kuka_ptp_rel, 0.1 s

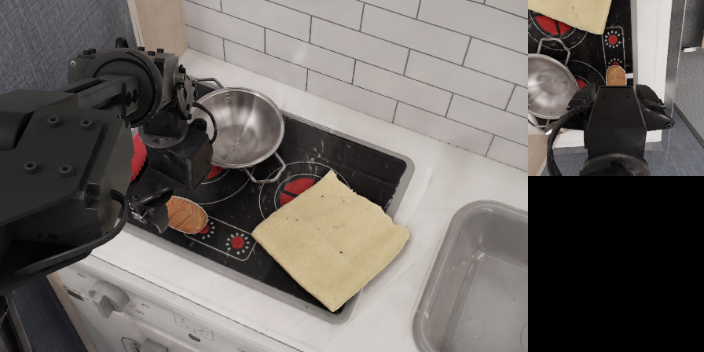R joints 21 12 30 1 48 113, 269 106 43, 0 1 -100, -100 6 0, 56. Camera -4 -128 598, 49 26 -83, 46 -89 0

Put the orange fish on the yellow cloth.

PTP_REL {A1 0.10, A2 0.27, A3 -0.05, A4 -0.03, A5 -0.43, A6 0.11}
